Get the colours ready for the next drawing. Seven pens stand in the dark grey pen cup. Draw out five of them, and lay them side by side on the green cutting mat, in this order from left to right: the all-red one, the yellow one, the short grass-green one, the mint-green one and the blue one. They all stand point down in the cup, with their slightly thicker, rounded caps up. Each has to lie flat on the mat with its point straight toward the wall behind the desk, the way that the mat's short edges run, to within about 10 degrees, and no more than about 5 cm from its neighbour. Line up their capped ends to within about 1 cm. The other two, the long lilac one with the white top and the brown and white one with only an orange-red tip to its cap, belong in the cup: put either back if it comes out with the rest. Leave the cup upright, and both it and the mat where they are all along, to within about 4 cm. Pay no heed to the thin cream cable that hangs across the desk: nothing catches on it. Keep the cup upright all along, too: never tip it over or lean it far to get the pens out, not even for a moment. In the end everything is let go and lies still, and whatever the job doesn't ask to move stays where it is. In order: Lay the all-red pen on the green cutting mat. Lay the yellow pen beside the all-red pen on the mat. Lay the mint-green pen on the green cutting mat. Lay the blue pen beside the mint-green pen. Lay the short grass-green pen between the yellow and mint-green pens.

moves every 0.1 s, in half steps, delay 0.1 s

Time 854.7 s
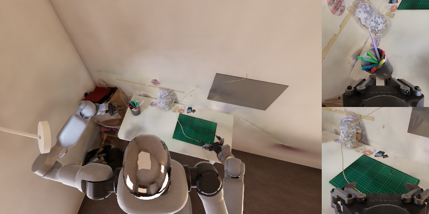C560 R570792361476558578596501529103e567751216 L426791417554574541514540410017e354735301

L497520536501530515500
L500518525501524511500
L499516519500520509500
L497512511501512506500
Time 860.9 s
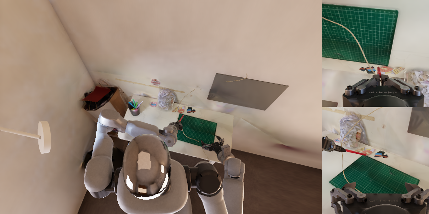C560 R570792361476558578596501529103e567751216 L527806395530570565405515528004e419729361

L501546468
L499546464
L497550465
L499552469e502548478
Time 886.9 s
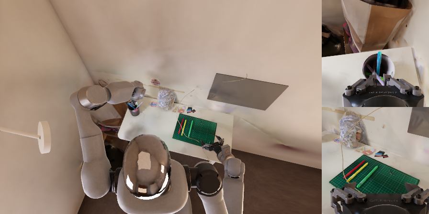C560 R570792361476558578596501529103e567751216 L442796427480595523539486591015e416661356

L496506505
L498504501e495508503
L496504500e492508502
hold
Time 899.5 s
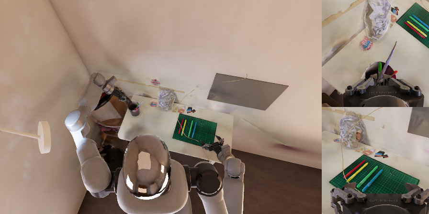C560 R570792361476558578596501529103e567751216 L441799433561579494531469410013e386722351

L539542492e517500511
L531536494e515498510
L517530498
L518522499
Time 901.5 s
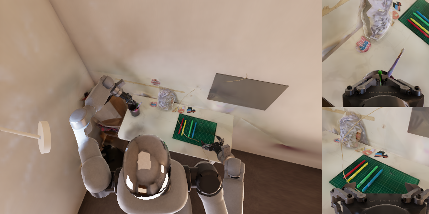C560 R570792361476558578596501529103e567751216 L450804432559581492532468411005e390719354

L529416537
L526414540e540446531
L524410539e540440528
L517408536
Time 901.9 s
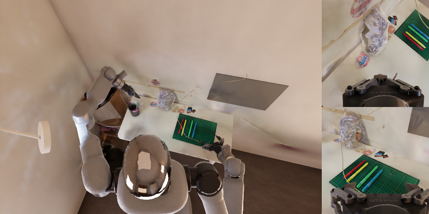C560 R570792361476558578596501529103e567751216 L456788438559580492531468410000e395712358

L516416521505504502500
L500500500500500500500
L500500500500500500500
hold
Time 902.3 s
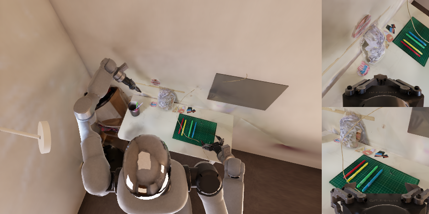C560 R570792361476558578596501529103e567751216 L458781441558581492531469410000e399706360

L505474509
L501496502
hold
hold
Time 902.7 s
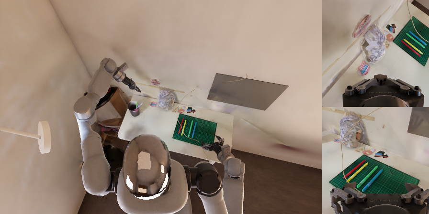C560 R570792361476558578596501529103e567751216 L459777442558581493530470409000e397706360

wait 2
L494502497500498500516
L485504494499496498516
L464514483501492497514
L448522476502488495500
L430532463501486493500e406502444
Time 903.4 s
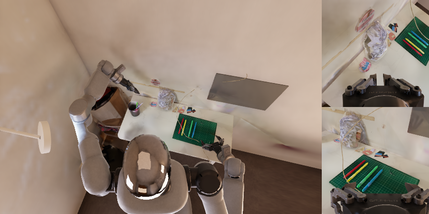C560 R570792361476558578596501529103e567751216 L451780440560580498536470411015e389707355

L427540458502484492500e407502434
L432550459503486496500
L453552464500488496500
L482546476502492495500
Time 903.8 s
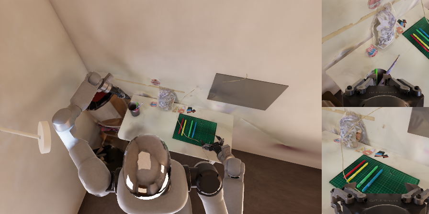C560 R570792361476558578596501529103e567751216 L437790433563577506545470416015e374709344

L488540486502492495500
L500528491500494496500
L502518495
L504504500e497492499
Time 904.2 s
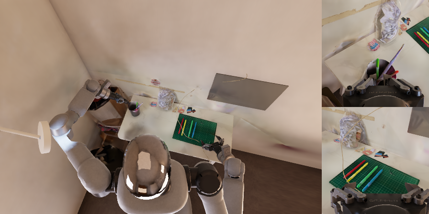C560 R570792361476558578596501529103e567751216 L435796431565576509548469418015e370713340

Le498490501
hold
hold
hold
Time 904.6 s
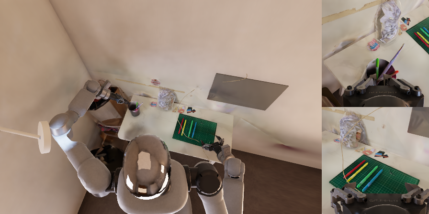C560 R570792361476558578596501529103e567751216 L435796431565576509548469418015e370712340

L509504504501498502500
L518512504500496504500
L531526503498494508500
L540536503496490509500
L541538500496492509500
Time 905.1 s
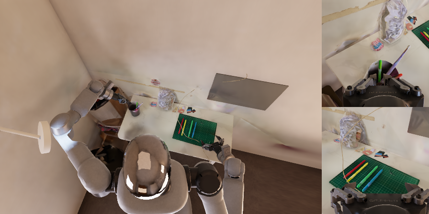C560 R570792361476558578596501529103e567751216 L439800433561579512553471420015e372713341

L537536501495494507500e519494519
L530532502e520492521
L520530503
L510526506
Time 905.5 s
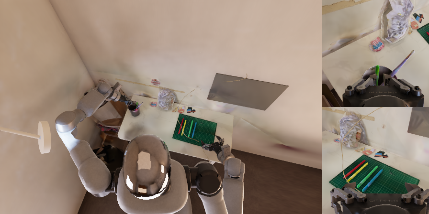C560 R570792361476558578596501529103e567751216 L447808433557581512557471423015e376714345

L511522503
L505516502
L504510503e507484508
L501504502500500500485e504482507
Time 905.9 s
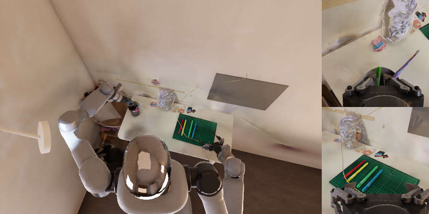C560 R570792361476558578596501529103e567751216 L449811433558581512557470423015e378714346

L496500502501500502485
L496500502501500502492
hold
hold
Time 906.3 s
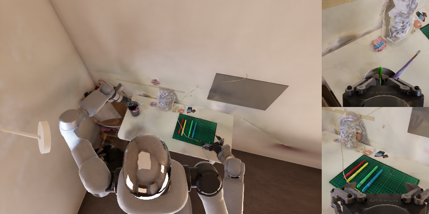C560 R570792361476558578596501529103e567751216 L449811434557581512557471423005e378712347

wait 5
L500486500
L500470500
L504442516
L511426528
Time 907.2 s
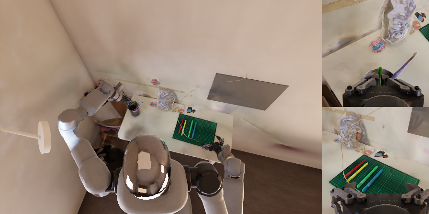C560 R570792361476558578596501529103e567751216 L448807434556582511557471423005e378710348

L517410543e523446522
L515406549e532440526
L508410544
L504416537
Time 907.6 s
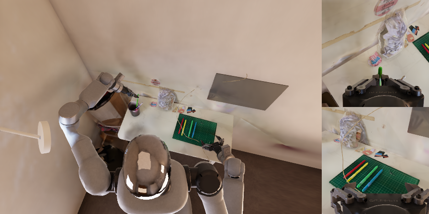C560 R570792361476558578596501529103e567751216 L452789441557582511556471422005e382701351

L511434517505504502496
L522448502511508503496
L545470478521522509496e495448491
L561482465528532514496e496440489
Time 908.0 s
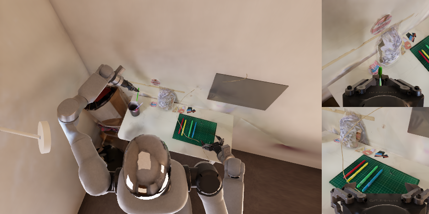C560 R570792361476558578596501529103e567751216 L455777444555582514554478418005e384694352

L567496452529538516496
L565508451529540516496
L563512452530540518496
L565512451528540519496
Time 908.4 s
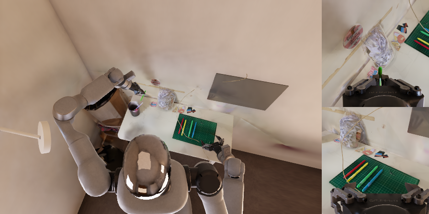C560 R570792361476558578596501529103e567751216 L468777436548585520528507404005e384684351

L568514449527540520496e523462505
L566516450526540518496e530462509
L565518451527542520496
L562522450525540521496
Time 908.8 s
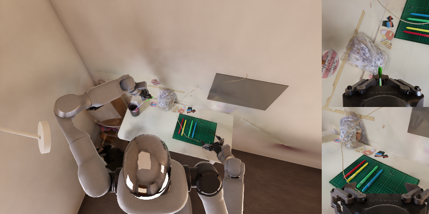C560 R570792361476558578596501529103e567751216 L480779429543587525502526404005e388679352

L567522448522542520496
L566524450522542520496
L564526454522542520496
L565526451520542521496
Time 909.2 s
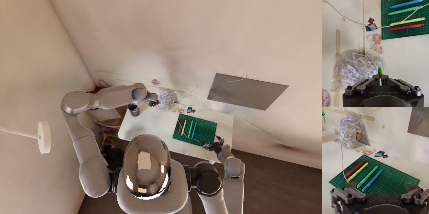C560 R570792361476558578596501529103e567751216 L493784420537588529469541414005e398674355

L565528451520542521496
L566530450520542521496
L565536451519544522496
L564536454516544521496
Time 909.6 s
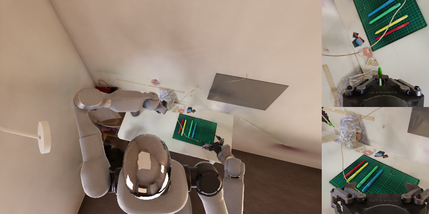C560 R570792361476558578596501529103e567751216 L508790409532589532435545439005e414671359

L564538454515544519496e560522518
L563538457517546518496e553534519
L566546450513546516496
L568546449510546515496
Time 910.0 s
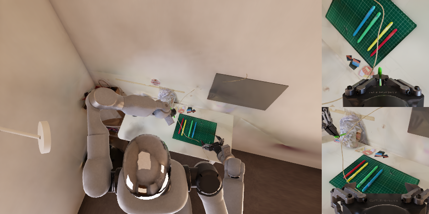C560 R570792361476558578596501529103e567751216 L521798400530589533413540471005e427675363

L558550460510542515496e547550515
L553548467511540512496e512588523
L549550464507538508496
L548548467504536507496
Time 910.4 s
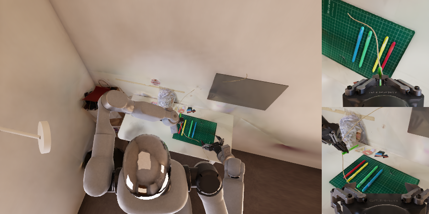C560 R570792361476558578596501529103e567751216 L531807393531590531406533500005e435685365

L540550474504532507496e497598511
L537552475502528504496e494598506
L526554481501520502496
L519554485501514502496
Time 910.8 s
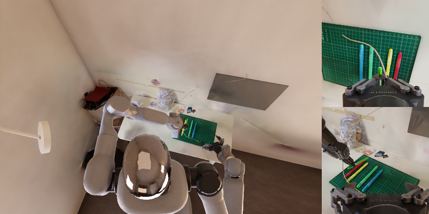C560 R570792361476558578596501529103e567751216 L539819387534590526407528525005e435704367

L515550485500506500496e497574495
L508546486e493570492
L504530491
L502518495
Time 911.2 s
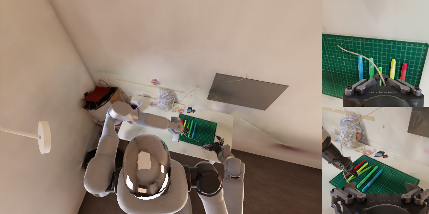C560 R570792361476558578596501529103e567751216 L542827385535590525408528528005e435716366

L501508497e491530496
L500506500e491526496
L499504498
hold
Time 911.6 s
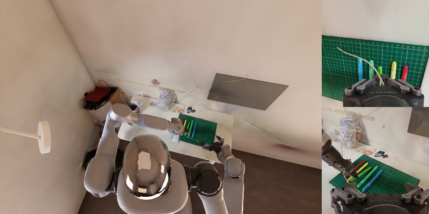C560 R570792361476558578596501529103e567751216 L542828384535590526408528528005e434719365

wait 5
L498506501
L498508501
L498506501500500500514e489530492
L499502503501500502510e486536492
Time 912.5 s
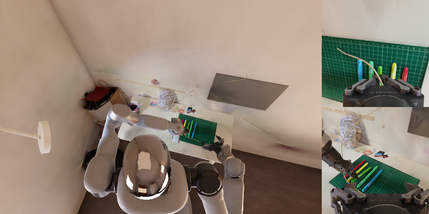C560 R570792361476558578596501529103e567751216 L542829384535590525408528528006e434720365

L496472497500500500507
L497438495
L493408490
L491392484e459474504
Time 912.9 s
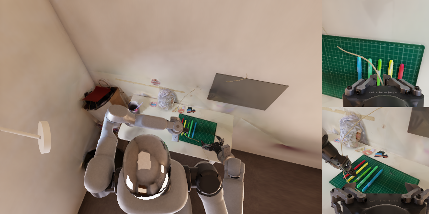C560 R570792361476558578596501529103e567751216 L539822384534591525408527527014e430721365

L499428489e470494500
L507476492
L503500494
hold
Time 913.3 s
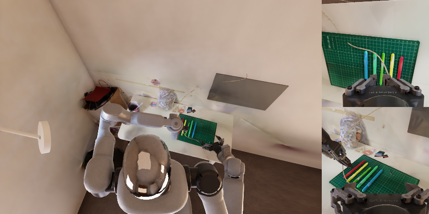C560 R570792361476558578596501529103e567751216 L538812382535590525408528527014e425719365

hold
hold
hold
hold
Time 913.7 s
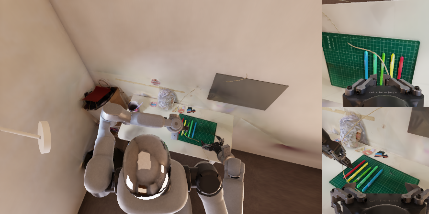C560 R570792361476558578596501529103e567751216 L539811382535590525408528528014e425719365

hold
hold
hold
hold
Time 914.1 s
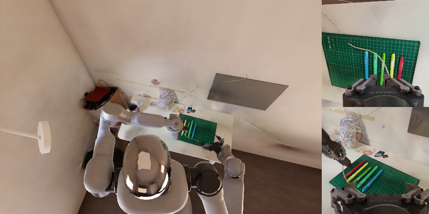C560 R570792361476558578596501529103e567751216 L539811382535590525408528528014e425719365

hold
hold
hold
hold
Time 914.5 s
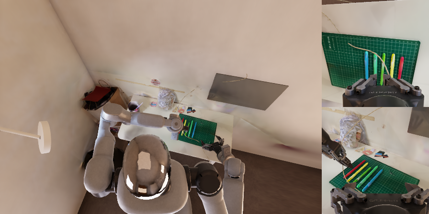C560 R570792361476558578596501529103e567751216 L539811382535590525408528528014e425719365

done
